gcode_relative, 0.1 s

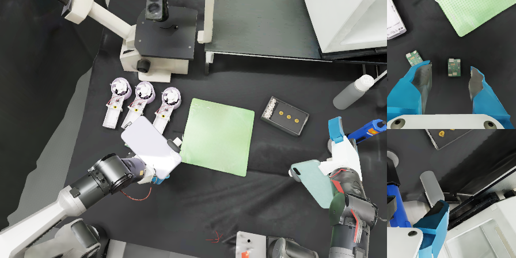R 327 -403 172, 77 -24 -60, 56 70 44, 67. L 218 97 36, 24 -22 -95, -66 -75 0, 47. Camera 58 -14 881, 33 2 -94, 7 -100 0

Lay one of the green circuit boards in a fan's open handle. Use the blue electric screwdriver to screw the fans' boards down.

T1 G91 G1 X-1.4 Y-3.5 Z0.0 A-1.0 B0.9 C0.6 S66.2
T2 G91 G1 X0.0 Y0.0 Z0.0 A0.0 B0.0 C0.0 S46.0
